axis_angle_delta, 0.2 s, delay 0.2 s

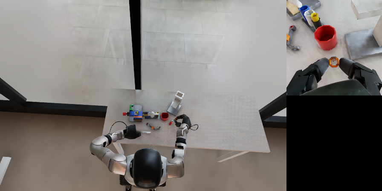R 374 -209 51, 40 65 -64, 80 -59 -10, 18, tips -11 70 127, -11 96 125, -47 42 59. L 258 97 43, 40 -9 -91, -4 -100 9, 15, tips 5 73 123, 6 94 129, 45 42 56. Camera -99 14 1254, 48 3 -88, 6 -100 1

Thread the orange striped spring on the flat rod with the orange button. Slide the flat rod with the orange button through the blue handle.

right position: -2.4 3.8 3.2; rotation: 0.76 -0.14 0.63 17.7; gripper: 0.0; index: 0.0 0.0 0.0
left position: -2.9 -1.8 4.5; rotation: -0.68 -0.15 0.71 20.0; gripper: 0.0; index: 0.0 0.0 0.0; middle: 0.0 0.0 0.0
